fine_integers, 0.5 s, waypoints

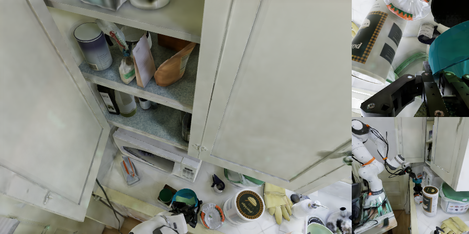R 400 -93 236, 35 -67 -66, 74 63 -25, 6. Camera 245 9 1252, 51 -6 -85, -11 -99 1
39985,-9267,23644,8826,22359,-7139,618

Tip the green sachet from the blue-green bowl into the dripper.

38194,-13369,21341,4725,23226,-12047,2
